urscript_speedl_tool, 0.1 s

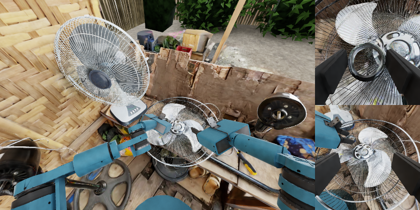R 164 440 240, -32 67 67, 90 0 43, 72. L 5 581 363, 39 74 55, 82 0 -57, 52. Camera 727, -5 76 65, 100 7 0

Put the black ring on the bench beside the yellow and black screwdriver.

speedl(in_tool([0.000, 0.000, 0.000, 0.00, 0.00, 0.00]), a=5) # right
rq_move(0) # right
speedl(in_tool([0.000, 0.006, -0.010, 0.00, 0.00, 0.00]), a=5) # left
rq_move(88) # left
